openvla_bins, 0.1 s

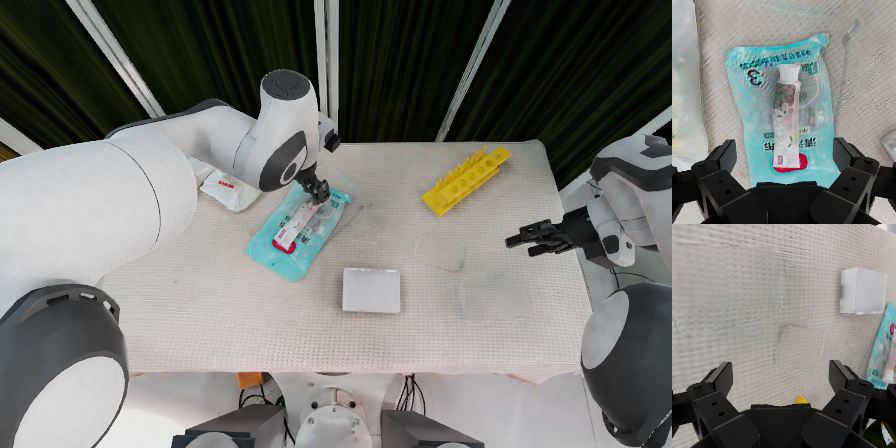R 409 53 799, -58 36 73, -81 -25 -52, 85. L -78 -79 824, -2 38 93, 78 59 -22, 85. Camera 884, 1 -38 -92

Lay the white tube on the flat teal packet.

128 128 128 128 128 128 255 128 130 130 128 128 128 254
